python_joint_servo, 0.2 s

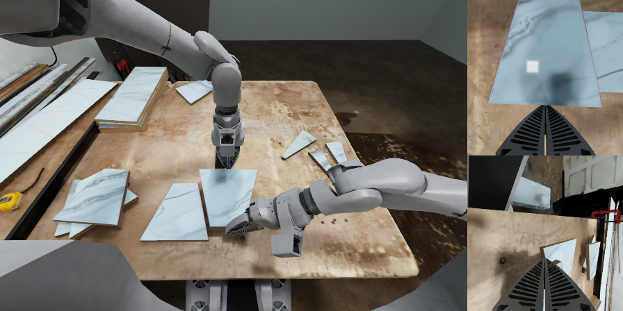R joints -57 -75 -52 -141 -45 25 33, 87 37 90, 2 71 -70, 0 70 71, 0. L joints -34 19 129 -88 -2 -26 -55, 317 44 91, -4 1 -100, -2 100 1, 0. Base. Head 0 48. Camera -107 24 635, 66 0 -75, 0 -100 0
right.servo_j([-0.989, -1.308, -0.914, -2.468, -0.793, 0.436, 0.575])
right.gripper.move(0.000)
left.servo_j([-0.597, 0.333, 2.254, -1.544, -0.037, -0.450, -0.955])
left.gripper.move(0.000)
base.move(0.000, 0.000, 0.000)
head.move(0.000, 0.846)

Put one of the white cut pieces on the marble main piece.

right.servo_j([-0.981, -1.305, -0.907, -2.460, -0.795, 0.426, 0.579])
left.servo_j([-0.592, 0.333, 2.250, -1.545, -0.053, -0.469, -0.957])
head.move(0.000, 0.844)
